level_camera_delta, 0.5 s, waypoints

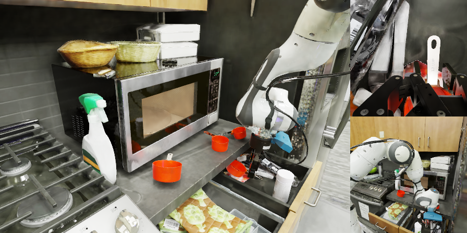R 306 548 751, -13 99 -6, -34 -10 -93, 36. Camera 451, 0 38 93, 100 -1 0

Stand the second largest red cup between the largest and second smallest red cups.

R500500500499500500464
